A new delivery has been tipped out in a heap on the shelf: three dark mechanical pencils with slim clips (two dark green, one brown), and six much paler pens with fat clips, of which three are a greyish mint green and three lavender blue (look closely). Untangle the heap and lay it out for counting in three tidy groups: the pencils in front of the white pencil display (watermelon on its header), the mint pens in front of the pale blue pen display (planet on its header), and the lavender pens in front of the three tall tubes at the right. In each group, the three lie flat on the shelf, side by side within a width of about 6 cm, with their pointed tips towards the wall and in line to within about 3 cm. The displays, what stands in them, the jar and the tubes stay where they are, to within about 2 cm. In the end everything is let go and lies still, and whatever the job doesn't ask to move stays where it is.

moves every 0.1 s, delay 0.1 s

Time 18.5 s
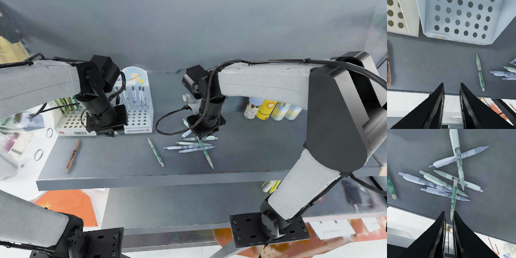C550 R515625342493599511588501547015 L448620338503598518596492526027

R574490500507505502500 L571515505496474491500
R573491499507507502500 L554522504494478494500
R573493499507508502500 L539527504493481496500
R574493500507509502500 L518533498492488500500
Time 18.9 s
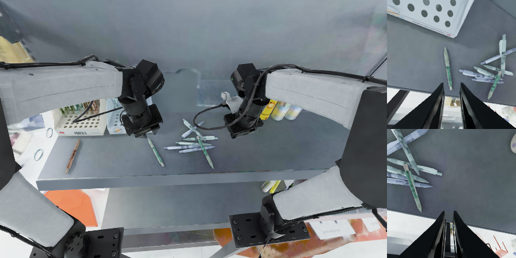C550 R542623343495599517594499535015 L470623340508598517589485543027

R574493500507508502500 L505535491491494502500
R575492504507507502500 L500527491492497502500
R576491509507506502500 L499523490493499502500
R570489510507505501500 L499520490494500502500
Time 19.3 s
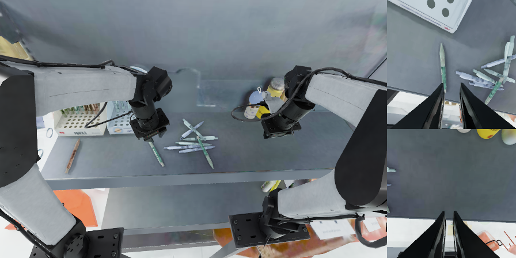C550 R570623343497598521599500516015 L473628340507599514585487550027

R566486511508504500500 L499519491495500502500
R544492505505502500500 L499519491495500502500
R527500499502501500500 L499519491495500502500
R511501500 L499516491495500502500
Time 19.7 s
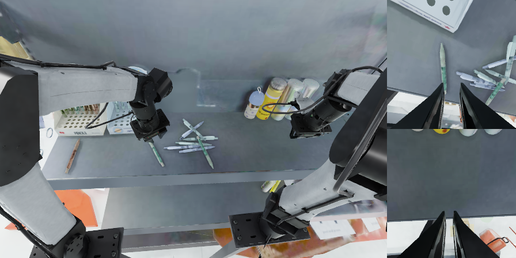C550 R590623343498598522600501507015 L473629340506599512585488551027

R506497503 L499509494497500501500
R502495505503499500500 L500503498
R502495505503499500500
R502494505503500500500
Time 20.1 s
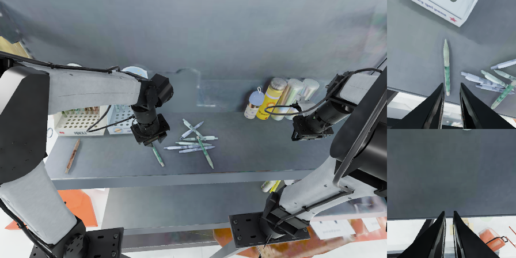C550 R591624342497598521600501508015 L473632338505599509586491551027

R502494505503500500500
R502495504
R502496503
R501497502
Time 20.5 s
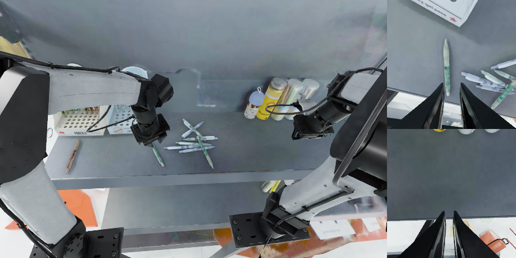C550 R591623343497597523600502508015 L473632338505599509586491551027

R501497501
hold
hold
hold
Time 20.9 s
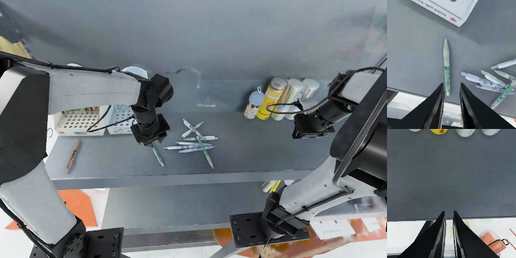C550 R592623343497597523600501508015 L473632338505599509586491551027

L500505499499500500500
L500509499498500501500
L496518499496500504500
L494524500496499506500
L494523500496500506500
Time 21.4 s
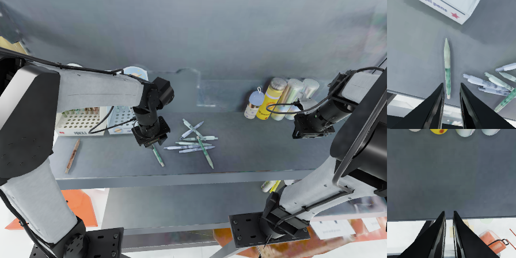C550 R592623343497597523600501508015 L473636338503600506586494551027

L494520499496500505500
L497513499497500503500
L499508499497500501500
L500503500
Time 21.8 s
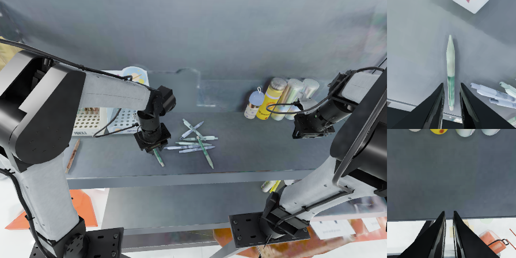C550 R592623343497597523600501508015 L472643337500600500586500552027

hold
L500498502
L500498502
L500498502
L500498502
L500498502
L500498502
L500498503
L501498503
L501498503
L501498503
L501499502
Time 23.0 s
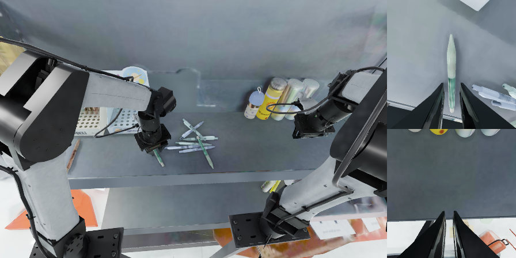C550 R592623343497597524600501508015 L472644337500600499586501552027

hold
hold
hold
L500500501501500500473
L500500500501500500473
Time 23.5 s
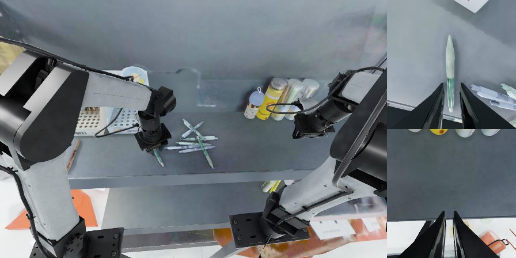C550 R592623343497597524600501508015 L472644337500600500586500552018

L499500499500500500492
L499500499500500500492
L499500499500500500492
L501491502503500499492
L502482504505500497492
L502475503506500496492
L502469502507500496492
L494466503508500496492
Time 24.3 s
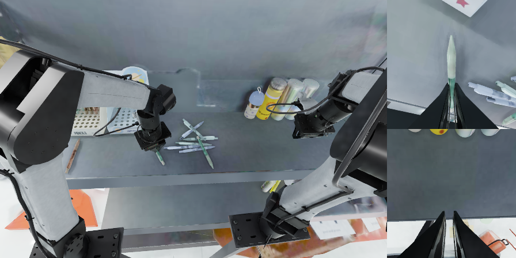C550 R592623343497597524600501508015 L472641338501600503586498552009

L485465503508500497492
L466468501508504500492
L450473497507508504492
L434481491504513507492
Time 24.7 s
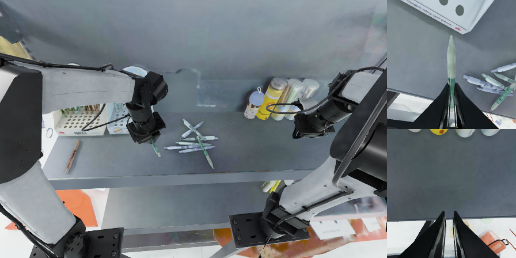C550 R592623343497597524600501508015 L467630339505599511585490552010

L427487488502518509492
L422492487501520510492
L423494486501521511492
L423496486500522511492
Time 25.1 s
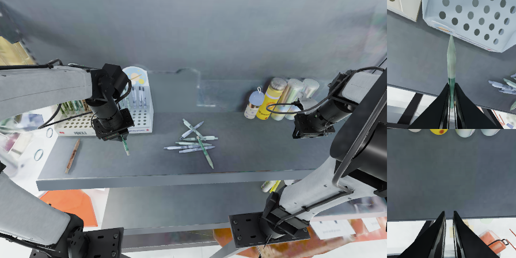C550 R592623343497597524600501508015 L444626337501599513590493544010

L424497486500522511492
L425499491499522509492
L428501495499523507492
L433502496498522506492
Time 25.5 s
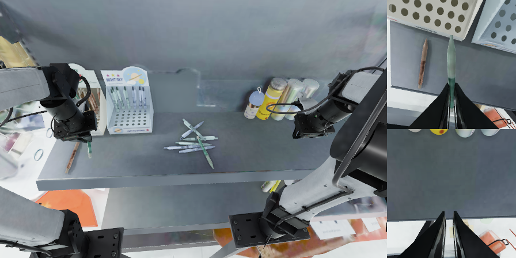C550 R592623343497597524600501508015 L418625334495599513595500532010

L437503499498522505492
L453507502498520503492
L466511504498517502492
L489518500496514499492
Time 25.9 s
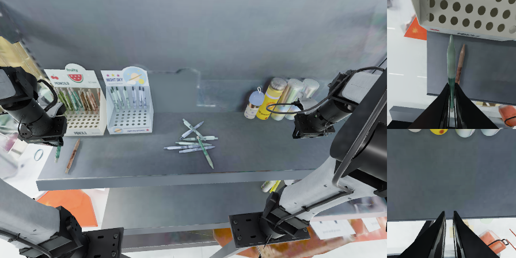C550 R592623343497597524600501508015 L398628332493599509598505519010

L504522496495511497492
L507515497497507497492
L506510497498504498492
L505507496499503498492
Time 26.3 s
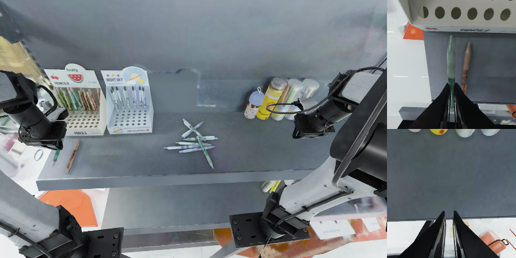C550 R592623343497597524600501508015 L396633331495600506599504511010

L505506497499503498492
L505506497499503498492
L505506497499502498492
L504506497
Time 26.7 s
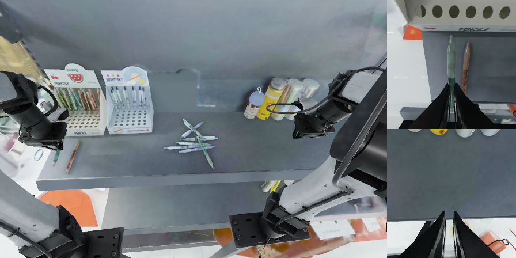C550 R592623343497597524600501508015 L397633331496600505599504509010

L503504498
L502502499
hold
hold
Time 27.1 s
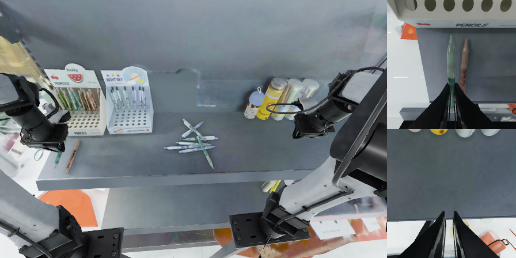C550 R592623343497597524600501508015 L397634330497600505600502508010

hold
L500504500499500500492
L501509500498500499492
L502516499496500498492
L502520498494500497492
L502517498495500498492
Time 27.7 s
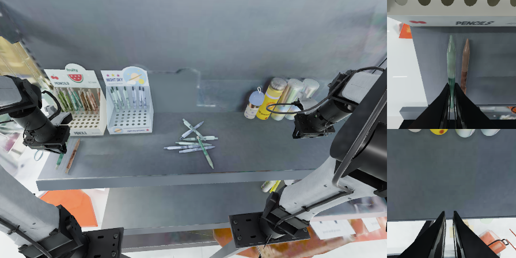C550 R592623343497597524600501508015 L398638330499600502600501508010

L501511500497500499492
L500504501
hold
hold
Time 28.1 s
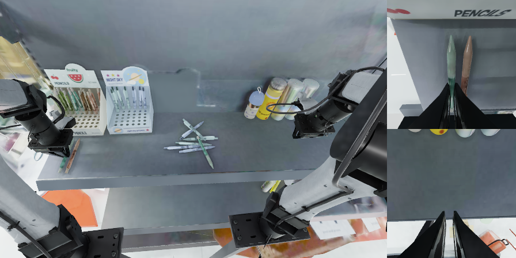C550 R592623343497597524600501508015 L398642330500600499600500508010

hold
L499500500500500500514
L500500500500500500506
hold
hold
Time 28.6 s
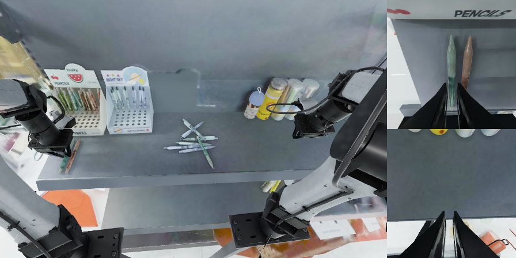C550 R592623343497597524600501508015 L398642330500600499600500508017

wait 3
L499491501502500501500
L498483503505500502500
L498475504507500503500
L498469504508500504500
L505464503509504505500
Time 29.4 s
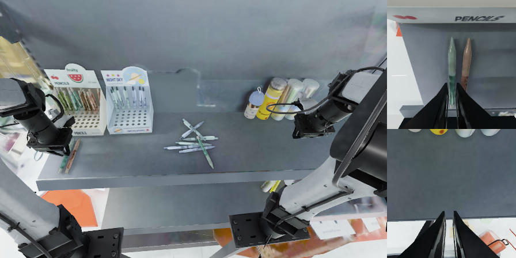C550 R592623343497597524600501508015 L398639331499600502600501508015

L512464502509509505500
L529467500506522507500
L541473497503533508500
L556479496501545509512
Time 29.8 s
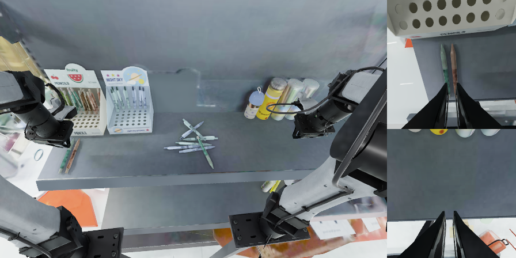C550 R592623343497597524600501508015 L404630333495599510600505494015

L563483497500552509512
L569479504502556510507
L570475510505558510500
L570483508503558510500
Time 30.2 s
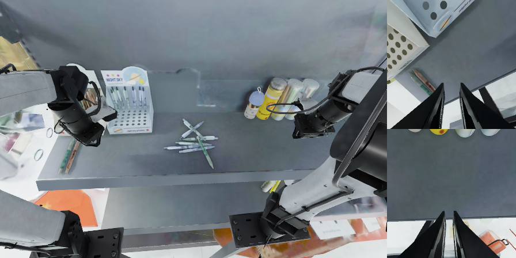C550 R592623343497597524600501508015 L429626334497599513579511440027

L569490508501558510500
L571491508502558510500
L571493507502557511500
L572491508504555510500
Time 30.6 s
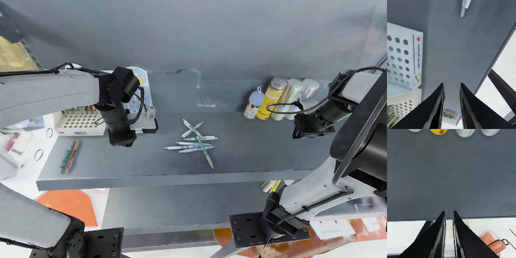C550 R592623343497597524600501508015 L456625334499599514526514404027

L573490509506553509500
L573491508506552509500
L573491508506551510500
L573490509507550510500
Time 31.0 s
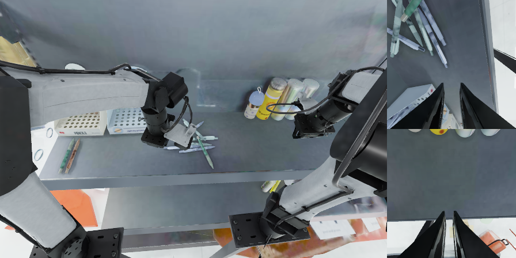C550 R592623343497597524600501508015 L483626335501599517467516407027

L574489508507549509500
L569491508507545509500
L565493509507541508500
L548500510505532508500
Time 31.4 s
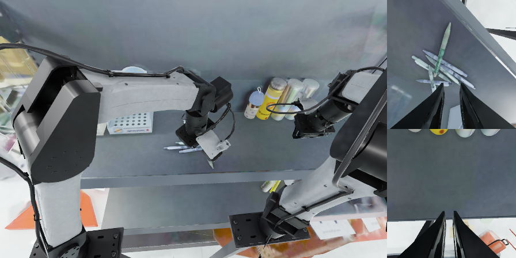C550 R592623343497597524600501508015 L509625336503598520424515437027

L534506511504524507500
L514514506500514506500
L502518500497508505500
L498510499498504503500
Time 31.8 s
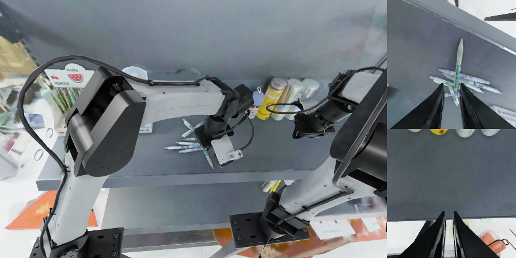C550 R592623343497597524600501508015 L519631337501598519410510457027

L498503500
L498500500
L498500500
L498500500
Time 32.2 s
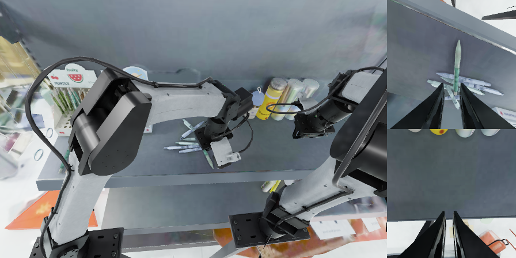C550 R592623343497597524600501508015 L519632337500598518409508459027

L498500500
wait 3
L499504501
L498508501499500501500
L493518504497499504500
L489526507496498505500
L490527506496498505500
L491521506497498504500
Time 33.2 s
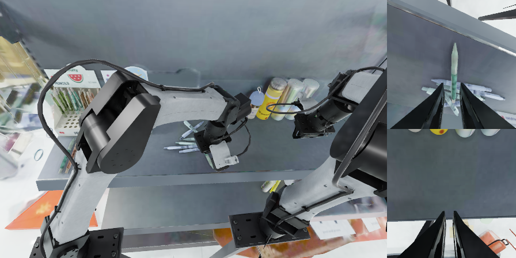C550 R592623343497597524600501508015 L517638336495599515409502459027

L497513502498500502500
L503508498
L504503499
L503501500
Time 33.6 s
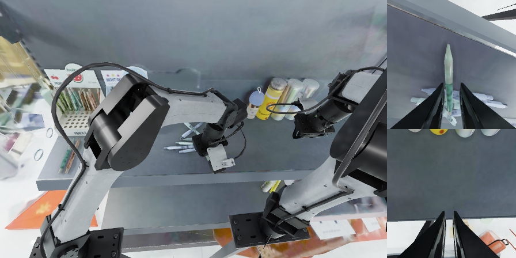C550 R592623343497597524600501508015 L516643336492599512409498459027

L503500501
L503500501
L503500501
L503500501
L503500501
L503500501
L502500500
L502499500
hold
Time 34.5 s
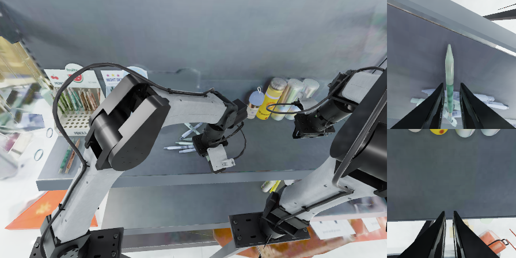C550 R592623343497597524600501508015 L516644337492599513409498459027

hold
L501499500500501500473
L501499500500501500473
L501499500500500500492
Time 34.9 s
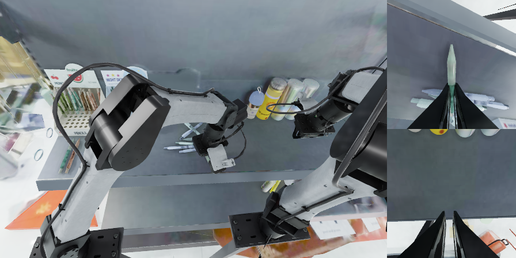C550 R592623343497597524600501508015 L516644337492599513409498459009

L501499500500500499492
L501499500500500499492
L503487501502500497492
L505476503504500495492
L504469502504499494492
L504461500505497493492
R492494500502495498515 L494454503505492492492
